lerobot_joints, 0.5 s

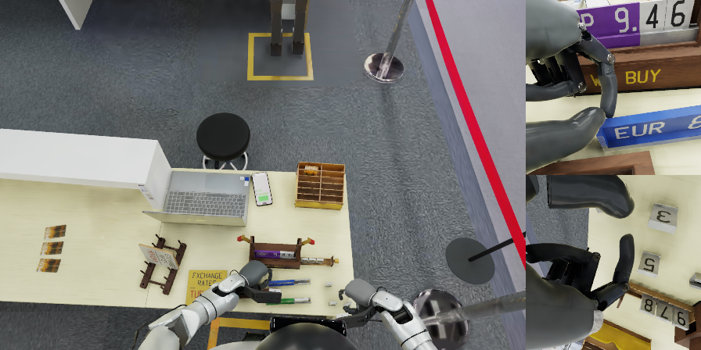R joints -6 -42 31 -89 56 18 -22, 269 -240 67, -12 33 -93, 93 38 1, 22, tips 67 96 114, 65 118 142, 46 91 76, 21 106 83, 1 113 79. L joints -29 5 -65 -48 -35 10 -4, 331 32 45, -9 -43 -90, -94 33 -7, 0, tips 58 -117 75, 55 -127 120, 32 -104 59, 13 -114 66, -8 -116 61. Camera 71 36 1385, 47 3 -88, 6 -100 0
{"right_j1.pos": -5.8, "right_j2.pos": -41.8, "right_j3.pos": 31.5, "right_j4.pos": -89.5, "right_j5.pos": 55.6, "right_j6.pos": 17.9, "right_j7.pos": -22.4, "right_grip.pos": 23, "right_thumb_x.pos": 66.8, "right_thumb_y.pos": 96.0, "right_thumb_z.pos": 114.3, "right_index_x.pos": 64.8, "right_index_y.pos": 118.5, "right_index_z.pos": 141.8, "right_middle_x.pos": 45.8, "right_middle_y.pos": 90.6, "right_middle_z.pos": 75.6, "right_ring_x.pos": 20.7, "right_ring_y.pos": 105.8, "right_ring_z.pos": 83.2, "right_little_x.pos": 1.1, "right_little_y.pos": 113.3, "right_little_z.pos": 78.8, "left_j1.pos": -29.0, "left_j2.pos": 4.6, "left_j3.pos": -65.3, "left_j4.pos": -48.5, "left_j5.pos": -34.6, "left_j6.pos": 10.3, "left_j7.pos": -3.8, "left_grip.pos": 0, "left_thumb_x.pos": 58.0, "left_thumb_y.pos": -116.9, "left_thumb_z.pos": 74.8, "left_index_x.pos": 54.9, "left_index_y.pos": -127.3, "left_index_z.pos": 120.0, "left_middle_x.pos": 31.9, "left_middle_y.pos": -103.6, "left_middle_z.pos": 59.1, "left_ring_x.pos": 12.9, "left_ring_y.pos": -113.7, "left_ring_z.pos": 66.1, "left_little_x.pos": -8.3, "left_little_y.pos": -115.6, "left_little_z.pos": 61.1}

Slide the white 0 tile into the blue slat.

{"right_j1.pos": -11.8, "right_j2.pos": -45.3, "right_j3.pos": 38.4, "right_j4.pos": -84.7, "right_j5.pos": 54.1, "right_j6.pos": 14.1, "right_j7.pos": -27.5, "right_grip.pos": 27, "right_thumb_x.pos": 66.8, "right_thumb_y.pos": 96.0, "right_thumb_z.pos": 114.3, "right_index_x.pos": 64.6, "right_index_y.pos": 117.8, "right_index_z.pos": 141.5, "right_middle_x.pos": 45.8, "right_middle_y.pos": 90.6, "right_middle_z.pos": 75.6, "right_ring_x.pos": 20.7, "right_ring_y.pos": 105.8, "right_ring_z.pos": 83.2, "right_little_x.pos": 1.1, "right_little_y.pos": 113.3, "right_little_z.pos": 78.8, "left_j1.pos": -29.0, "left_j2.pos": 4.4, "left_j3.pos": -65.3, "left_j4.pos": -48.2, "left_j5.pos": -34.6, "left_j6.pos": 10.1, "left_j7.pos": -3.5, "left_grip.pos": 0, "left_thumb_x.pos": 58.0, "left_thumb_y.pos": -116.9, "left_thumb_z.pos": 75.0, "left_index_x.pos": 54.7, "left_index_y.pos": -126.5, "left_index_z.pos": 119.6, "left_middle_x.pos": 31.9, "left_middle_y.pos": -103.6, "left_middle_z.pos": 59.1, "left_ring_x.pos": 12.9, "left_ring_y.pos": -113.7, "left_ring_z.pos": 66.1, "left_little_x.pos": -8.3, "left_little_y.pos": -115.6, "left_little_z.pos": 61.1}
